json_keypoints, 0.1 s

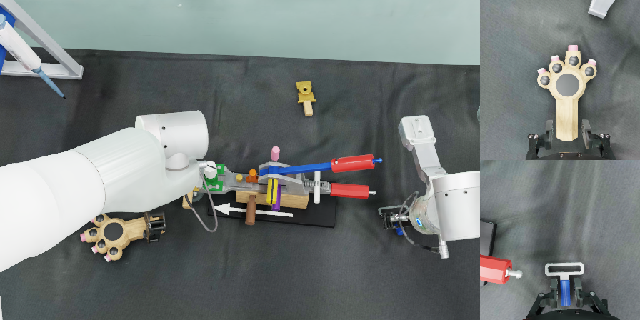R 517 -193 18, 30 6 -95, 20 -98 0, 22. L 474 222 51, -8 25 -96, 94 34 1, 39. Camera 141 45 955, 45 4 -89, 8 -100 0
{"right": {"points": [481.3, -200.4, 132.7, 512.8, -172.3, 18.5, 521.1, -213.1, 18.3]}, "left": {"points": [484.3, 191.7, 166.8, 501.9, 232.1, 51.4, 446.5, 212.2, 51.0]}}

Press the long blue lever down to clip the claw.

{"right": {"points": [481.5, -199.6, 132.7, 513.0, -171.7, 18.4, 521.3, -212.0, 18.3]}, "left": {"points": [484.3, 192.4, 168.6, 502.0, 233.0, 53.3, 446.3, 213.0, 52.8]}}
